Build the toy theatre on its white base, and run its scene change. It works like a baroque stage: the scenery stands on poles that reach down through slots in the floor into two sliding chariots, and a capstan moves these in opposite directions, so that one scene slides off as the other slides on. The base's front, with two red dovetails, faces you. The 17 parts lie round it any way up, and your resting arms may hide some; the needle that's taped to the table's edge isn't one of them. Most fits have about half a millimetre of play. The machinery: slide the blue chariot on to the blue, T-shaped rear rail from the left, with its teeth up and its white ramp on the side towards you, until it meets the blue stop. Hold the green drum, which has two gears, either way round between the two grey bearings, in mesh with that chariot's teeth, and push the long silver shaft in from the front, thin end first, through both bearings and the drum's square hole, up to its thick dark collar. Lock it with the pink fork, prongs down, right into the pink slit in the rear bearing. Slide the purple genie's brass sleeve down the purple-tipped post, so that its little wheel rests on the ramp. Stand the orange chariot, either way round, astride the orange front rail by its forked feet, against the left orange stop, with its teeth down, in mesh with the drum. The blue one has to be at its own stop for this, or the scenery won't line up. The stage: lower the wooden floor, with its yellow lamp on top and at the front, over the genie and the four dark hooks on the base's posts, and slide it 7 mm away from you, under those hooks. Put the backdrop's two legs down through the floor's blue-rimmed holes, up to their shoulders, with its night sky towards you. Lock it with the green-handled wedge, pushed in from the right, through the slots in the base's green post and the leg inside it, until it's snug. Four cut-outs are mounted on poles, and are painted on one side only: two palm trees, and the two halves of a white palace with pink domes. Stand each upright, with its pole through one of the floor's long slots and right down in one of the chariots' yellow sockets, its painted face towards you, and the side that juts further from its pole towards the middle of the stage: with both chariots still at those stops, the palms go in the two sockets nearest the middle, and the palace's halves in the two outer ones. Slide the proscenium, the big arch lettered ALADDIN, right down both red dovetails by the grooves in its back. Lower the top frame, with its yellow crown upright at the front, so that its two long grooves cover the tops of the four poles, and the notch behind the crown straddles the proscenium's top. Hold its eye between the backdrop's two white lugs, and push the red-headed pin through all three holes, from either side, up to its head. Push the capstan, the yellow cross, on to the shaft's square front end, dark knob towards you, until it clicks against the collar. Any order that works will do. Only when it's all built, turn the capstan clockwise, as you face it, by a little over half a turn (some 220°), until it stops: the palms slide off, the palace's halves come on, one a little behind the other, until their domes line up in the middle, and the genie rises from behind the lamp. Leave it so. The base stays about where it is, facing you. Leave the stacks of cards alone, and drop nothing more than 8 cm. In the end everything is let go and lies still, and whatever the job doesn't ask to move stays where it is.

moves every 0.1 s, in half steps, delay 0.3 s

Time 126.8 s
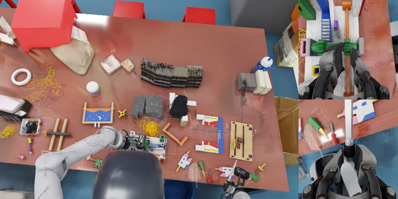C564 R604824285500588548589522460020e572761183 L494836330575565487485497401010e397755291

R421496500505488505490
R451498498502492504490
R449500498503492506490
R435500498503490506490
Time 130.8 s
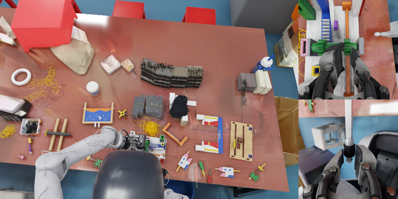C564 R494835283438570535573568492020e545770185 L494836330575565487485497401010e397755291

R484506504
R488504503
R491502507
R494504513500500502490
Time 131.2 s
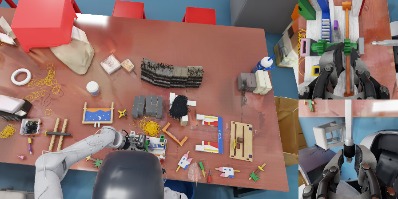C564 R491837284436570533571569491020e544773187 L494836330575565487485497401010e397755291

R495502511
R497500504
hold
hold
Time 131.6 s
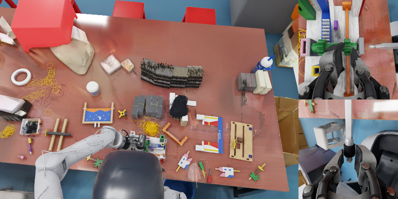C564 R490838285436569533571570491020e543774189 L494836330575565487485497401010e397755291

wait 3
R501498508501500504490
R502498516501502508490
R505500522
R504502520
R502500516
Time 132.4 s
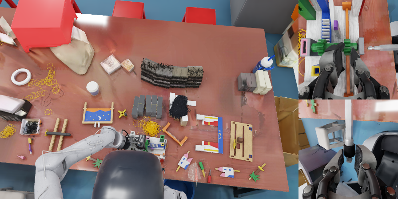C564 R489838286434567533569572491020e543774190 L494836330575565487485497401010e397755291

R504500514
R504500514
R504502514
R502502514
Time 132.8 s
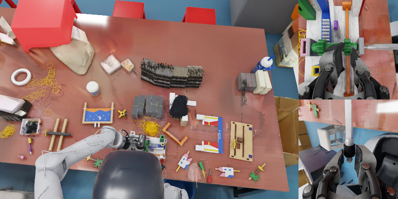C564 R490838290433566534568573491020e543776192 L494836330575565487485497401010e397755291

R501500508
hold
hold
hold
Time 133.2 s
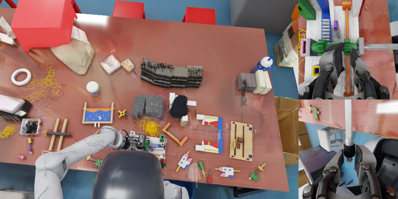C564 R490838292433566534568573491020e543777194 L494836330575565487485497401010e397754291

R503500508
R504500516500500502490
R503500522
R503500520
R502500516
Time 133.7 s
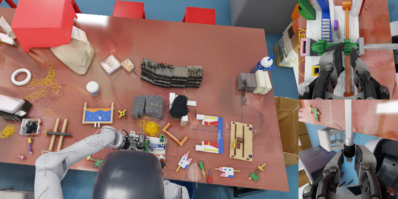C564 R490838293433566534568573491020e543778195 L494836330575565487486497401010e397754291

R502500514
R502502512
R502500514
R502500514
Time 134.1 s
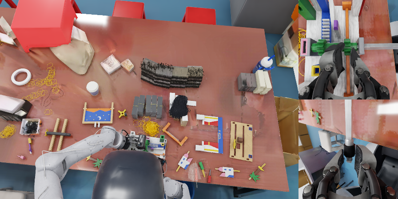C564 R491838296433566534567574491020e543779198 L494836330575565487486497401010e397754291

R502500514
R501500510
hold
hold
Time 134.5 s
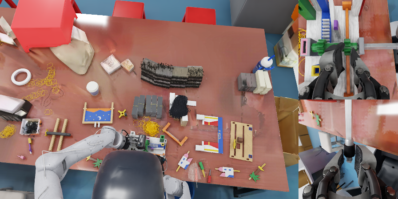C564 R491838299433566534567573491020e543780200 L494836330575565487486497401010e397754291

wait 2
R502500514
R503500526
R505500536 L500500500500500500514
R505500536 L500500500500500500508
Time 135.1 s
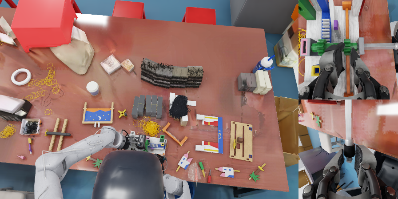C564 R491838300433566534567574491020e543781202 L494836330575565487486497401010e397754291

R505500538 L500500500500500500505
R505500538 Le500486512
R503500524 Le500484512
R502498518
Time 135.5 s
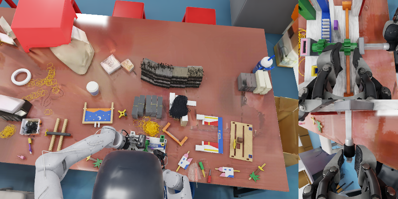C564 R492838306432566534567574491020e542783207 L494836330575565487486497401018e397754291

R502500518
R502500516
R501498510
R501500508
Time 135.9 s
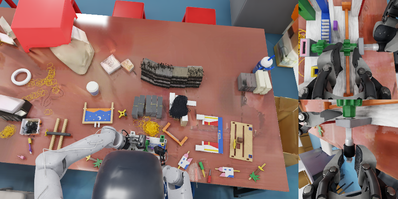C564 R492838311432566534567574491020e542785211 L494836330575565487485497401017e397753292

R503498510
R503498510 Le501488510
R502500512 Le502486512
R502500512
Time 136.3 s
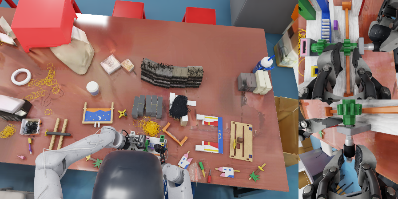C564 R493838313432566534567574491020e542785214 L494836330575565487485497401017e397752293

R502498514502500502490
R504498514
R503498510
R501498506
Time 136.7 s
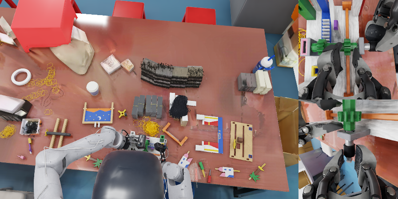C564 R493838315432566534567574491020e542786216 L494836330575565487486497401017e397751294

hold
hold
R500498502502500500514
R500498502502500500510
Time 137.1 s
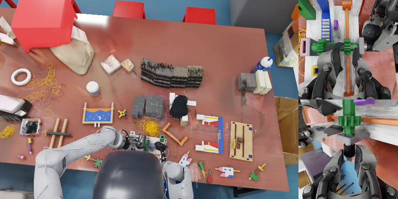C564 R493838316432565534567574491020e543786217 L494836330575565487486497401017e397751294

R500498502502500500508
hold
hold
hold
R500504498510512499500
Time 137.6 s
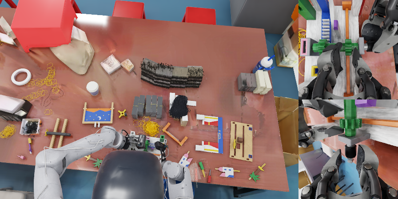C564 R493837317432565534567574492028e542786217 L494836330575565487486497401017e397751294

R498504498520524497500
R493508489522528497500
R488508487522528497500
R488508487520528499500
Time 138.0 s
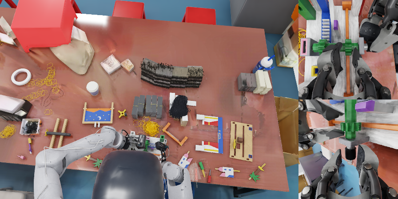C564 R494837318435563543567574493028e541785213 L494836330575565487486497401017e397751294

R488506487520526499500
R490508487510514501500
R490508487
R498504498
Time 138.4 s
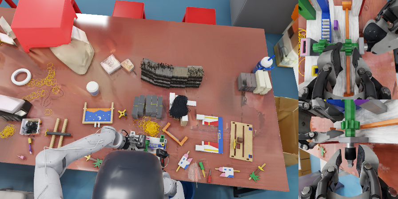C564 R493838318448554566567574492028e535780202 L494836330575565487486497401017e397751294

R500502498
hold
R500502500500500500471
R500500500500500500471
R500500500500500500479
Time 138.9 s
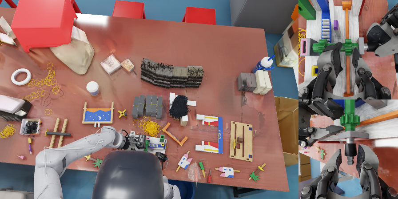C564 R492838317450553569566574491028e532779199 L494836330575565487486497401017e397751294

R500502500500500500479
R500502500500500500479
hold
hold
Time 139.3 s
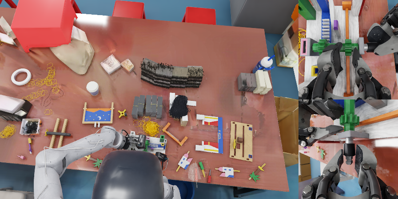C564 R492838317450553569566574491021e532778199 L494836330575565487486497401017e397751294

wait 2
R502498502500500502490
R502496504501500506490
R505494505501498508490
R505494507503498508490
R505494509503498506490
R506494513
R504494516
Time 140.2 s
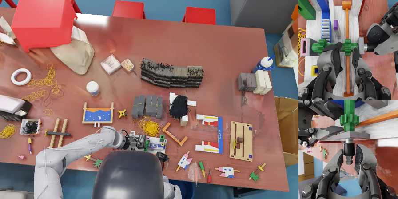C564 R492838317447550569563577492022e533779199 L494836330575565487486497401017e397751294

R504494516
R503494512
R503494508
R503494508
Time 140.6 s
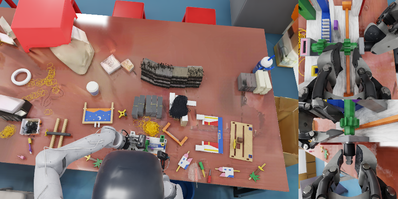C564 R493838319446549568562578493022e534780201 L494836330575565487486497401017e397751294

R503494508
R503494508
R503494508
R503494508
R503494508
R503494508
R503494508
R503494508
R503494508
R503494508
R502496504 L496496501
R500500500500500500490 L492492501
R500500500500500500514 L474478503
R500500500500500500512 L462466505
R503496496500500500511 L451456508502492500506
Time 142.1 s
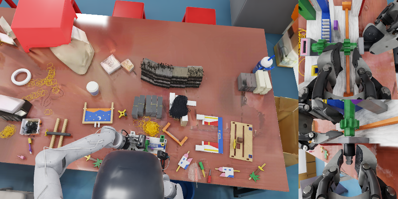C564 R493838319446549568562578493022e534780201 L494836330575565487486497401017e396750294

R505494493 L446450507504486499506
R505496491 L458462501502488500505
R514490482 L458464499504482499500
R523482473 L449460498506474499500
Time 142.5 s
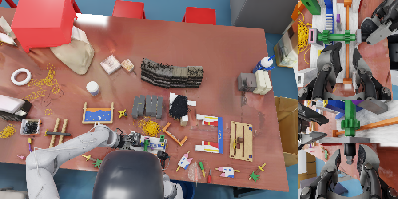C564 R493838319446549568561579493031e534780201 L486829331575565490489498401020e388746292

R521486477 L453472492504480499500
R534478480501498496500 L452476490504478499500
R550466480503496494500 L445472493504470499500
R542474485503498494500 L455482492502478500500
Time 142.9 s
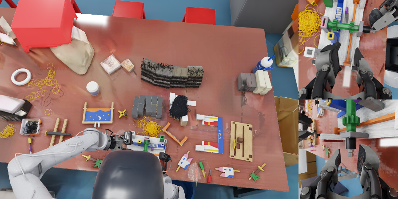C564 R496835316446549568561579493031e535778197 L476821332576565504504501400023e376741284

R546476496505496491500 L463486491502482500500
R555468503507494491500 L457484493504478499500
R566464508509496489500 L453484492504476499500
R564468508508494487500 L454486490504476498500
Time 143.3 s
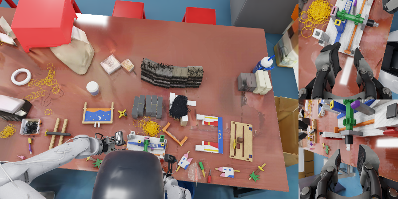C564 R503830313446549568564577495031e539776193 L467817332574564519521504402023e367736276

R566468508508494485500 L454486490504476498500
R568466512510494485500 L453488492502476500500
R566466512510492485500 L453488492502476500500
R570468511508492483500 L453488492504476499500
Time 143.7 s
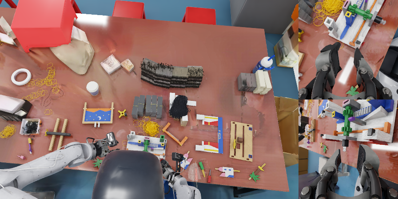C564 R515823314447549569569572502031e545776193 L458813331570563534538507408023e361731268

R570468513510494483500 L452490490504476499500
R568468514510494483500 L454492490502476500500
R568470510510492481500 L452494490502476500500
R570470511510492481500 L452494490504476499500
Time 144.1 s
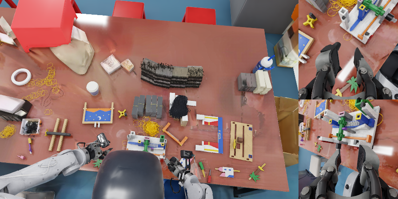C564 R526818316448550569575565508031e552776193 L449811331564561546552510415023e357726262

R570472511510492481500 L452498490504476499500
R572472511509492479500 L452498490502476500500
R570474509507492479500 L454498490502476500500
R572476509509492479500 L450496490504474499500
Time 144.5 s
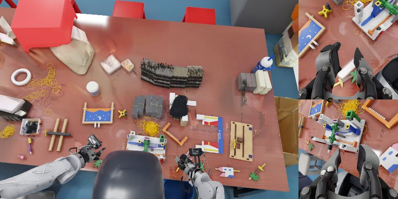C564 R539812318451551570582555517031e560776195 L439809331555559560567513426023e355721256

R574478511509492477500 L446498489504472498500
R560484509506494481500 L456502489502478498500
R543488505504496485500 L450504488502474500500
R535494504504496487500 L436502490504466499500
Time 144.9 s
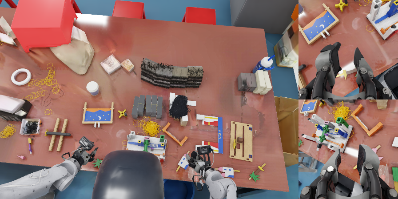C564 R554806320454553571588540526031e569774197 L428807330541556572581515443023e353717252

R522498501503498492500 L430506487504464499500
R510500501 L432506488504464499500
L432508488506464499500
L432510488506464499500
